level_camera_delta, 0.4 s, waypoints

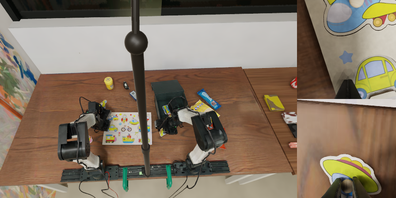R 101 979 432, -37 93 -1, -9 -2 100, 12. L -263 977 460, 15 95 26, 96 -8 -27, 0. Camera 997, 0 82 57, 100 0 0

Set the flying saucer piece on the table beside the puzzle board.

R498502499499499502488 L500507490496500500500
